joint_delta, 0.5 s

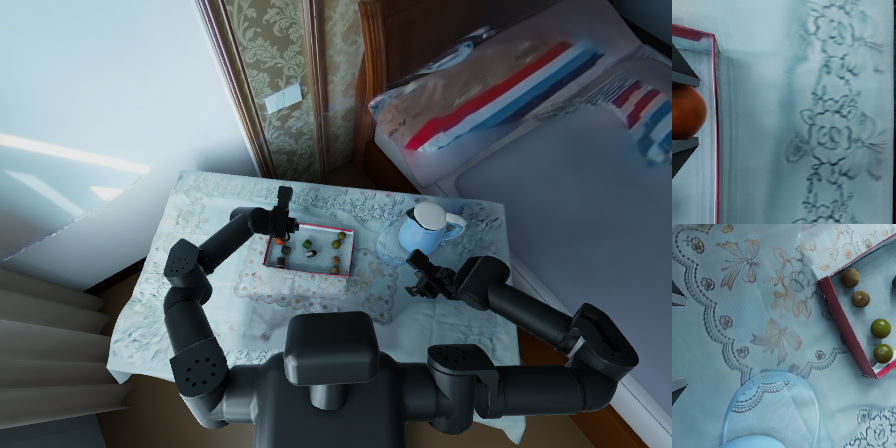R joints -39 -89 61 -136 -68 47 3, 308 -264 142, 26 34 -90, 79 -62 0, 50. L joints -67 34 -82 -70 109 45 40, 552 166 58, 34 -6 -94, -16 -99 0, 36. Camera 24 -17 1221, 42 0 -91, -1 -100 -1

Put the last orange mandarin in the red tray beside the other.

R500500500500500500500501 L520470479558461477454493
